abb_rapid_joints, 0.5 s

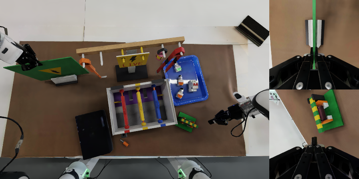R joints -27 2 5 -123 22 84 -67, 370 -440 144, -45 58 -68, 44 -53 -73, 0. L joints -1 24 6 -70 -5 94 90, 676 490 258, -2 -4 -100, -99 -16 2, 6. Camera 454 18 866, 15 -2 -99, 0 -100 2
T_ROB_R: MoveAbsJ [-27.0,2.5,5.3,-122.7,22.0,83.8,-66.6], vmax, fine, tool0;
T_ROB_R: g_MoveTo 0.0;
T_ROB_L: MoveAbsJ [-0.6,24.5,6.3,-70.5,-5.3,94.2,89.5], vmax, fine, tool0;
T_ROB_L: g_MoveTo 5.7;

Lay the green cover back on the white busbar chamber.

T_ROB_R: g_MoveTo 0.4;
T_ROB_L: MoveAbsJ [-0.9,23.5,6.5,-59.7,-4.7,83.4,88.6], vmax, fine, tool0;
T_ROB_L: g_MoveTo 0.0;
